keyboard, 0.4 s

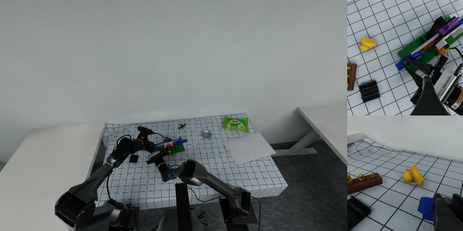R -176 904 468, -51 16 84, 86 1 52, 12. L -160 713 410, 23 84 49, 91 -1 -41, 39. Camera 984, -2 75 66, 100 3 0

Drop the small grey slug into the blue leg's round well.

R> a2 r1 w2 i4 j2 x12
